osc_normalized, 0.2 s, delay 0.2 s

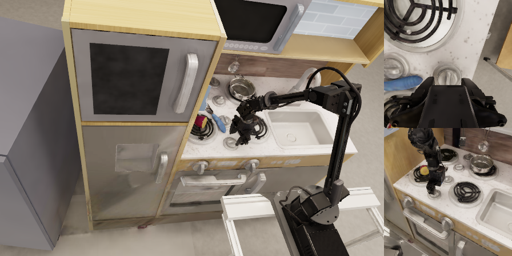R 292 88 41, -2 -1 -100, -98 -18 2, 39. Camera -188 505 767, 56 -29 -78, -19 -96 22

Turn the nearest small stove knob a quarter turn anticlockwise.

[0.000, 0.005, -0.028, 0.010, -0.008, -0.102, -0.50]
